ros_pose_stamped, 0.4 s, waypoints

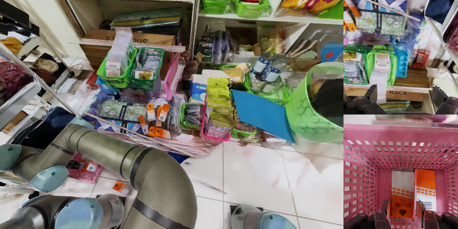R 186 482 56, 14 -4 -99, -14 -99 2, 45. L 440 441 551, 55 0 -84, -1 100 0, 87. Camera 77 0 750, 51 6 -86, 7 -100 -3
right_pose: {position: {x: 0.1864, y: 0.4822, z: 0.0556}, orientation: {x: 0.995, y: -0.068, z: 0.070, w: 0.014}}
right_gripper: {position: 0.0446}
left_pose: {position: {x: 0.4400, y: 0.4407, z: 0.5509}, orientation: {x: -0.003, y: 0.958, z: 0.001, w: 0.286}}
left_gripper: {position: 0.0872}

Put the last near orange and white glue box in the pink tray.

right_pose: {position: {x: 0.1837, y: 0.4557, z: 0.1579}, orientation: {x: 0.995, y: -0.067, z: 0.070, w: 0.014}}
right_gripper: {position: 0.0447}
left_pose: {position: {x: 0.4398, y: 0.4407, z: 0.5507}, orientation: {x: -0.003, y: 0.958, z: 0.001, w: 0.286}}
left_gripper: {position: 0.0873}
